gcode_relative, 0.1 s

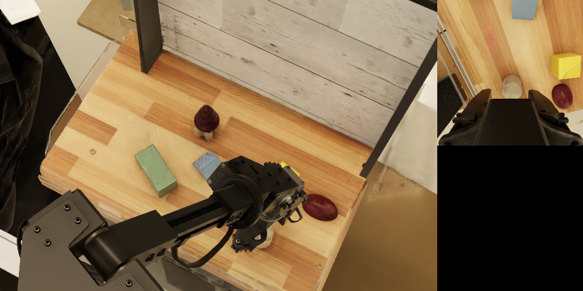R 225 -85 51, -2 1 -100, 94 -34 -2, 46. Camera 6 -139 864, 33 17 -93, 47 -88 0

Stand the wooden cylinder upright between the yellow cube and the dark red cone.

G91 G1 X2.1 Y0.3 Z3.3 A-0.4 B-0.6 C0.6 S47.0
